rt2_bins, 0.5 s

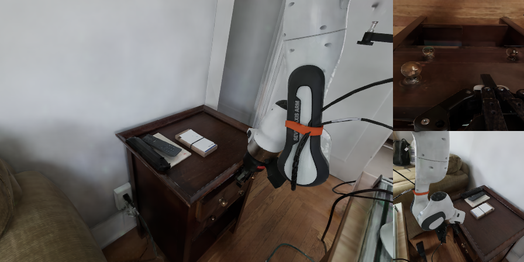R 400 -34 -56, 20 0 -98, -2 100 -1, 1. Camera 190 447 450, 59 -62 -52, -69 -72 9

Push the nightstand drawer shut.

0 128 128 128 128 128 128 254
